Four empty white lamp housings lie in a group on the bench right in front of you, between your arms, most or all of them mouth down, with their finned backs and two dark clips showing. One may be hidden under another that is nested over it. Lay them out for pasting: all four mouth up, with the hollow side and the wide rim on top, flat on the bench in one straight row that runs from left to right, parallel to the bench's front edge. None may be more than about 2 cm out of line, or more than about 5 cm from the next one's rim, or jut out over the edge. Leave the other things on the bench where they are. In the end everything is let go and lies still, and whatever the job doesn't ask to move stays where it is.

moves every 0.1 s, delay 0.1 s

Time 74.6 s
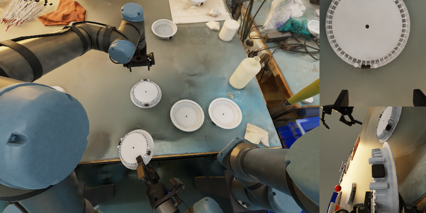C565 R485662269453527584545589497034 L480662376500600500401500487087

R494488505504488482490
R494488505505488482490
R494488505505488482490
R494489506505488482490
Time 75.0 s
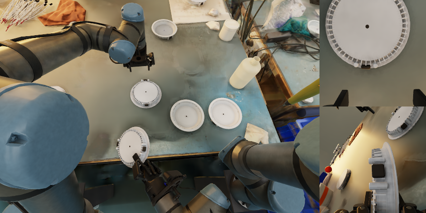C565 R482658271448534578564577509034 L480662376500600500401500487087

R494489506505487482490
R493489506505487483490
R493489506506486483490
R493490506506486484490
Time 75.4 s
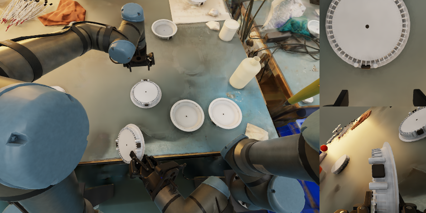C565 R480653274444541572576559525034 L480662376500600500401500487087

R493490506506486484490
R495493504517481474490
R497497501529474464490
R499500499538470458490
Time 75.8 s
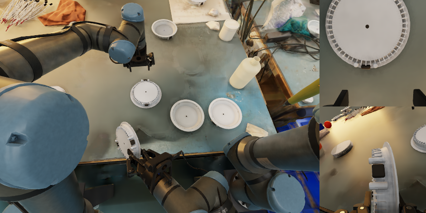C565 R478650276442547566581531549034 L480662376500600500401500487087

R500500499538470458490
R500499500538470458490
R499499499538469458490
R499500499538469458490
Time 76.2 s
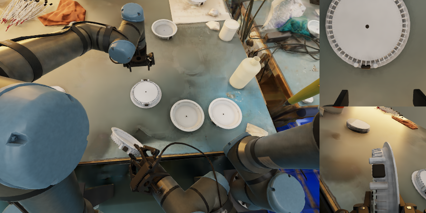C565 R478650275442547566553460575034 L480662376500600500401500487087

R499500500538470458490
R500500500524481473490
R499499499510492489490
hold
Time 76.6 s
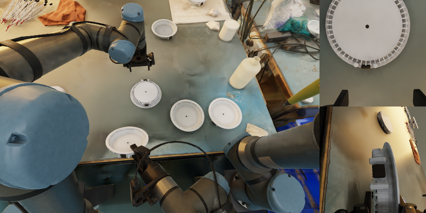C565 R478650276442547566503420560034 L480662376500600500401500487087

hold
hold
hold
R496501502501500499490
R486502507503501497490
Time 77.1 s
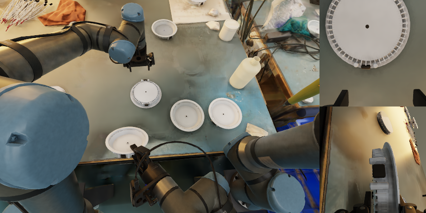C565 R477650275442547566503420560034 L480662376500600500401500487087

R472504517506502493490
R459508527508502490490
R452514539509502487490
R450521549510502486490
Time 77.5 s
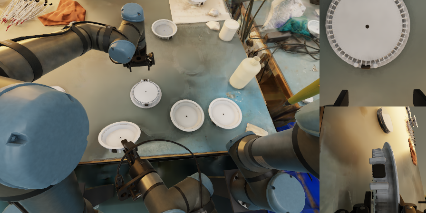C565 R467652282447547571497416553034 L480662376500600500401500487087

R454525556509502485490
R462527557508501486490
R473524550506501489490
R484517534504501493490
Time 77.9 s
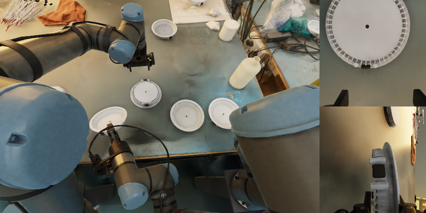C565 R451661302457547577482412544034 L480662376500600500401500487087

R493508515502501497490
R498502504
hold
hold
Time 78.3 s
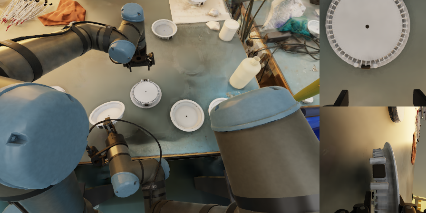C565 R448664308460547579479412542034 L480662376500600500401500487087

hold
R501507499500500500514
R502513498500500500513
R502517497500500500513
R503516495500500500509
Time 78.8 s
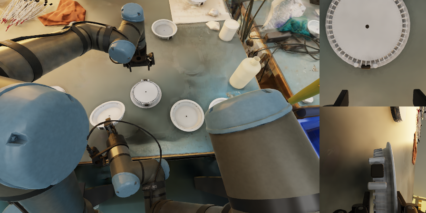C565 R448666308460547579479412542042 L480662376500600500401500487087

R503515494
R504514493
R505509491
R507505488
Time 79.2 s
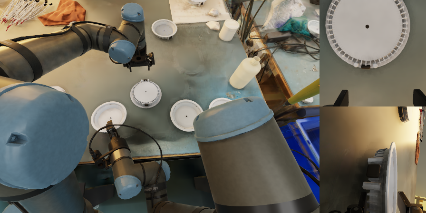C565 R449672306460547579479412542046 L480662376500600500401500487087

R508502485
R508500485
R508499485
R508499486
